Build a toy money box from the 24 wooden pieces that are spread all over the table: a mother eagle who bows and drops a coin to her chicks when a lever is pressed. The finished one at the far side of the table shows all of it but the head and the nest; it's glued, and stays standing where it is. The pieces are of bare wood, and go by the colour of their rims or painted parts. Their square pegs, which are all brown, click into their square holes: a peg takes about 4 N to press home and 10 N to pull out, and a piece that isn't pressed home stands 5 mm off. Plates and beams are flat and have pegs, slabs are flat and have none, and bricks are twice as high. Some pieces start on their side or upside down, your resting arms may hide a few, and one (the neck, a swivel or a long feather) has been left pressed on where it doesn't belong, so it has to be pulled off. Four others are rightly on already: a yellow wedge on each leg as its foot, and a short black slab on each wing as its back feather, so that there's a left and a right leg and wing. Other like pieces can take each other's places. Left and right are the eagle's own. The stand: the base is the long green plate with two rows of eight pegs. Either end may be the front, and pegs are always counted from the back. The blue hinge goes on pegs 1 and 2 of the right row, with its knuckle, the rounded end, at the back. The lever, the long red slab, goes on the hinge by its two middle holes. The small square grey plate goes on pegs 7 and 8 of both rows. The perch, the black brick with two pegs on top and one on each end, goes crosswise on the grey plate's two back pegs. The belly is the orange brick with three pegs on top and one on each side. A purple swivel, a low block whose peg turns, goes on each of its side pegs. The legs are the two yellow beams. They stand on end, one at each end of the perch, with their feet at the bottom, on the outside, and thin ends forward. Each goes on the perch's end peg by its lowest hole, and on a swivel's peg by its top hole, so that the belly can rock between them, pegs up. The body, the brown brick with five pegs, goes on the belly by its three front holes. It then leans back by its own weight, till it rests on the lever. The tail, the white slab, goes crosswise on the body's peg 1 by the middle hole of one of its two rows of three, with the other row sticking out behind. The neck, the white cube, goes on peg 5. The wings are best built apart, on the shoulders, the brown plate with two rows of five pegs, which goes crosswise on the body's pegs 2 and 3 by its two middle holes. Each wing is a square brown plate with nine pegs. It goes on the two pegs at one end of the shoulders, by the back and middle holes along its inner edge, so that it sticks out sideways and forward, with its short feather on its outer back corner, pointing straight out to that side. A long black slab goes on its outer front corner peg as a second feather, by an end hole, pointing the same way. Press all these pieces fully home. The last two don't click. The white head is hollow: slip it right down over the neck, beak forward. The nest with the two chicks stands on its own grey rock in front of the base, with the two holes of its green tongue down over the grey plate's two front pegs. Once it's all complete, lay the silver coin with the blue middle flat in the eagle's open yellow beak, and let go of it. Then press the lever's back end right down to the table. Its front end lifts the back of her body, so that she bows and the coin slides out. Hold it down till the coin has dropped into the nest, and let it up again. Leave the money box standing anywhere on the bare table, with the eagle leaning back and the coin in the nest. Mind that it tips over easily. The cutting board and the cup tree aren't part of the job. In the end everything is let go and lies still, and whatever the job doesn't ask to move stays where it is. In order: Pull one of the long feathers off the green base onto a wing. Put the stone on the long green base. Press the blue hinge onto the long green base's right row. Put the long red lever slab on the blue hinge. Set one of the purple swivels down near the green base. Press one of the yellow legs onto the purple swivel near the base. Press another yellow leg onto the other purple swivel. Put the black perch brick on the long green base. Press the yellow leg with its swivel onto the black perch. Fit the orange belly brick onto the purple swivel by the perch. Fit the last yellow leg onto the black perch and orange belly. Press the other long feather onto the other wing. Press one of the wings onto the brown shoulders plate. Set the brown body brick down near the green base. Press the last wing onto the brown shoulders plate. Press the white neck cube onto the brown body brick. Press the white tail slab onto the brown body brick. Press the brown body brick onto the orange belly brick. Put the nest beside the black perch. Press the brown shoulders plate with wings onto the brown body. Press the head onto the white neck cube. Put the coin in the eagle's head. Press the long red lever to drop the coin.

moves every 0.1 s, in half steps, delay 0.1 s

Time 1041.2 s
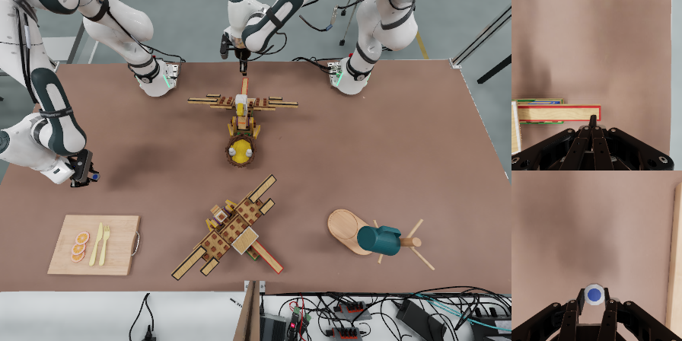C570 R321716321501600504501504400035e358579406 L484710458500600500506500600000e582578439

R575470524498480500490
R579468524498480500490
R581468526500480500490
R589466527500478498490
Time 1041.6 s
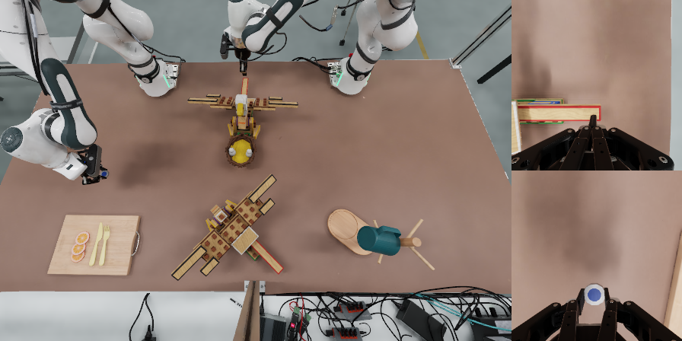C570 R332714324500600506512506401035e361576410 L484710458500600500506500600000e582578439

R575470522498482498490
R577470522498480500490
R577470524498478500490
R587470527500476500490
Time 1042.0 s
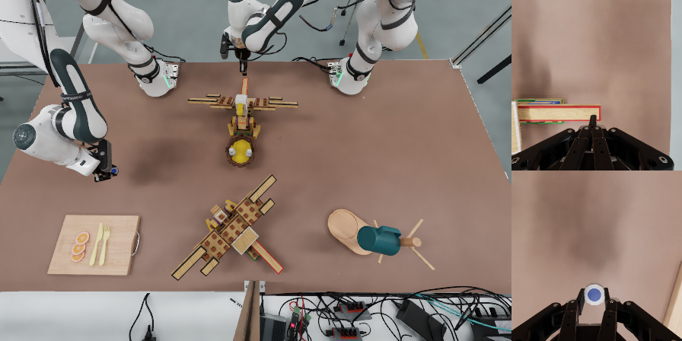C570 R344711326501600508522507403035e364573414 L484710458500600500506500600000e582578439

R573472522498480500490
R575472522498480498490
R577472522498480498490
R585470524500476498490
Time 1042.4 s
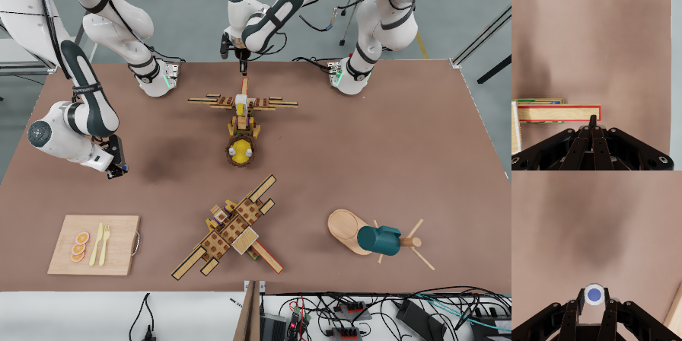C570 R357709329501600510533509406035e366571418 L484710458500600500506500600000e582578439

R569472522498480500490
R573472520498478500490
R575472522498478498490
R585472522498476498490
